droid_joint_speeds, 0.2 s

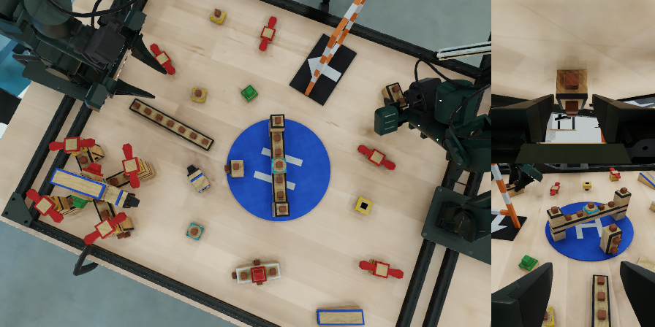R joints 2 26 25 -27 0 0, 1 -223 200, 1 88 -47, 100 -1 0, 48. L joints -45 84 14 25 3 3, -224 257 28, -55 -46 -70, 64 -77 0, 47. Camera 158 31 766, -14 -7 -99, -38 93 -1

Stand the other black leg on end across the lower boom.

[0.00, 0.00, 0.00, 0.00, 0.00, 0.00, 0.38, -0.01, 0.23, 0.02, 0.22, 0.00, -0.01, 0.74]
